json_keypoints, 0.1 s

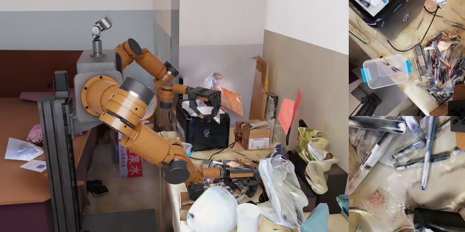R 599 -229 12, 7 -15 -99, -85 51 -13, 30, tips -96 -79 143, -91 -108 147, -67 -124 145, -37 -90 43, -19 -109 34. L 472 89 303, -10 -25 -96, 99 -1 -10, 31, tips -98 79 145, -91 110 149, -67 125 144, -37 90 42, -18 109 36. Camera 32 -1706 984, 13 93 -34, 99 -14 0
{"right": {"points": [590.6, -211.2, 130.7, 620.1, -241.7, 15.6, 577.1, -216.1, 8.9], "thumb": [-95.8, -79.5, 143.1], "index": [-91.1, -107.9, 146.8], "middle": [-66.6, -124.4, 145.5], "ring": [-37.1, -90.1, 42.7], "little": [-19.1, -108.9, 33.8]}, "left": {"points": [483.7, 119.6, 418.3, 497.0, 89.1, 300.2, 446.0, 89.7, 305.4], "thumb": [-97.9, 78.5, 144.7], "index": [-91.4, 109.8, 149.2], "middle": [-66.7, 124.8, 144.4], "ring": [-37.0, 90.4, 42.2], "little": [-18.0, 108.9, 35.6]}}

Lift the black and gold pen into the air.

{"right": {"points": [595.8, -219.2, 130.7, 624.8, -249.6, 15.6, 582.4, -224.4, 9.0], "thumb": [-95.2, -79.7, 142.8], "middle": [-66.4, -124.1, 145.3], "ring": [-37.2, -90.3, 43.0], "little": [-19.2, -109.2, 33.8]}, "left": {"points": [483.9, 119.8, 418.2, 496.9, 89.1, 300.2, 446.5, 89.8, 305.4], "thumb": [-98.4, 78.8, 144.5], "middle": [-67.2, 125.4, 144.6], "ring": [-37.2, 90.7, 42.3], "little": [-18.2, 109.2, 35.6]}}
